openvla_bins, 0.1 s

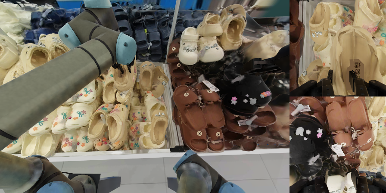R 368 -85 424, 1 7 100, -100 -1 1, 48. L -98 -137 636, 16 51 85, -98 16 9, 34. Camera 1688, 0 -53 -85

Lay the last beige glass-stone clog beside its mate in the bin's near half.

128 128 128 128 128 128 140 142 144 127 131 130 136 0
